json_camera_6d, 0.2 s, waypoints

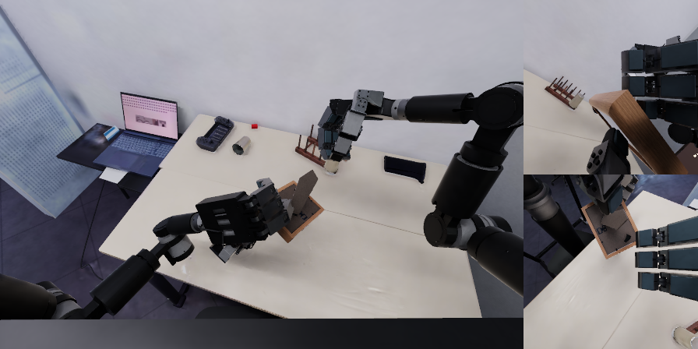R 174 -44 602, -22 96 15, -14 12 -98, 51, tips -112 -62 133, -114 -119 136, -90 -137 134, -67 -158 127. L 34 90 616, 52 -25 82, 46 -73 -51, 14, tips -112 69 129, -105 107 119, -67 107 117, -43 123 111. Base. Camera 812, 1 -65 -76
{"right": {"position": [0.174, -0.044, 0.602], "rotation": [0.965, 0.235, -0.112, -0.143, 0.120, -0.982], "gripper": 0.051, "thumb": [-0.112, -0.062, 0.133], "index": [-0.114, -0.119, 0.136], "middle": [-0.090, -0.137, 0.134], "ring": [-0.067, -0.158, 0.127]}, "left": {"position": [0.034, 0.090, 0.616], "rotation": [-0.720, -0.641, 0.268, 0.456, -0.727, -0.513], "gripper": 0.014, "thumb": [-0.112, 0.069, 0.129], "index": [-0.105, 0.107, 0.119], "middle": [-0.067, 0.107, 0.117], "ring": [-0.043, 0.123, 0.111]}, "base": [0.000, 0.000, 0.000]}

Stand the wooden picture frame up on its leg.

{"right": {"position": [0.185, -0.045, 0.606], "rotation": [0.957, 0.273, -0.099, -0.138, 0.130, -0.982], "gripper": 0.050, "thumb": [-0.112, -0.062, 0.133], "index": [-0.115, -0.120, 0.136], "middle": [-0.090, -0.138, 0.134], "ring": [-0.067, -0.158, 0.127]}, "left": {"position": [0.034, 0.088, 0.618], "rotation": [-0.717, -0.653, 0.245, 0.486, -0.720, -0.495], "gripper": 0.012, "thumb": [-0.112, 0.068, 0.129], "index": [-0.105, 0.107, 0.118], "middle": [-0.067, 0.107, 0.117], "ring": [-0.043, 0.123, 0.111]}, "base": [0.000, 0.000, 0.000]}
